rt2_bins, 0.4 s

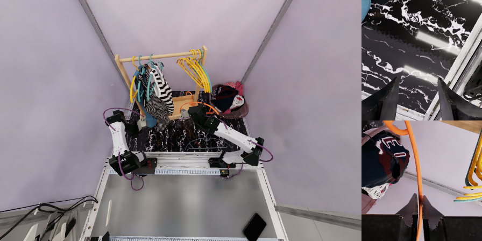R 311 -124 344, 94 -1 -34, 34 15 93, 5. L 173 333 179, 24 -43 -87, -92 -38 -7, 45. Camera -180 12 952, 52 1 -86, 1 -100 -1

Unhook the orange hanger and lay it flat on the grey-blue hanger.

0 126 105 98 157 171 140 255 128 128 128 128 128 128 122
